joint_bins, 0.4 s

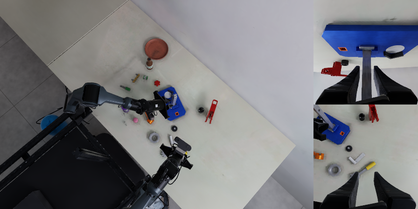R joints 7 59 -49 3 58 -6, 237 -265 221, 45 9 -89, 20 -98 0, 29. L joints -48 122 -75 67 20 92, 398 -42 75, 66 -25 -70, 34 94 -1, 28. Camera 105 -255 1337, 18 20 -96, 73 -68 0

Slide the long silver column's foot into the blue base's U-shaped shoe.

128 128 128 128 128 128 73 128 128 129 129 128 127 69
